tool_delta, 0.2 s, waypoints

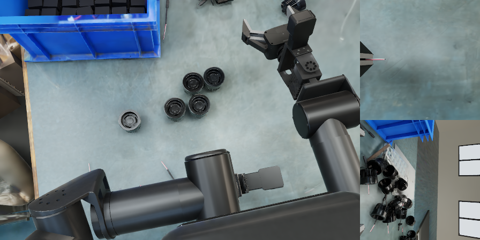R 203 748 458, -31 24 92, 95 0 32, 107. L 122 898 43, 20 98 5, 18 1 -98, 3. Camera 955, 0 97 24, 100 0 0

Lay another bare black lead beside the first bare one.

L380462476517496433497
